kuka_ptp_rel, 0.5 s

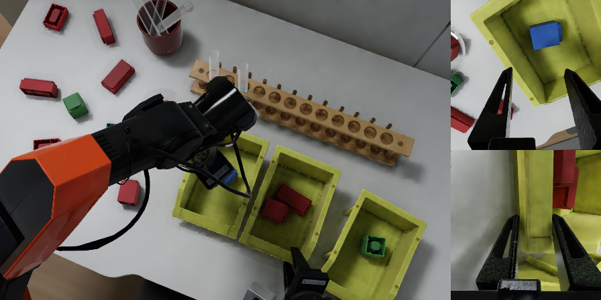R joints 46 124 -20 -73 -13 -62, 285 -44 43, 66 46 -59, 65 3 76, 27. L joints -29 119 -92 46 3 0, 368 146 125, 21 -8 -98, -44 -90 -2, 46. Camera 178 29 937, 25 12 -96, 42 -91 0

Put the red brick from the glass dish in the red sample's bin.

R: GRIP(14.0)
L: PTP_REL {A1 9.68, A2 1.34, A3 2.00, A4 -2.72, A5 4.97, A6 -26.27}
L: GRIP(46.5)
